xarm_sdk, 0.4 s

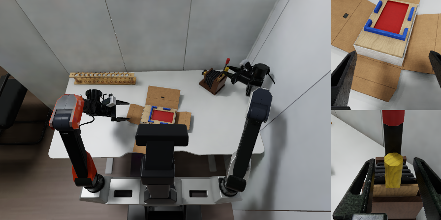R 581 -353 192, 67 72 -19, 73 -68 0, 41. L 336 183 138, 16 -93 -35, -99 -17 0, 84. Camera -114 -35 986, 48 2 -88, 2 -100 -1
right.set_servo_cartesian([580.8, -353.3, 191.9, -179.1, -79.3, 46.3])
right.set_gripper_position(371)
left.set_servo_cartesian([336.0, 183.3, 138.2, 179.4, -69.8, -79.8])
left.set_gripper_position(754)

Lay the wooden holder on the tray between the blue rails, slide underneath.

right.set_servo_cartesian([581.2, -353.9, 192.2, -179.4, -79.3, 47.0])
right.set_gripper_position(0)
left.set_servo_cartesian([336.0, 183.3, 138.1, 179.9, -69.8, -80.4])
left.set_gripper_position(761)
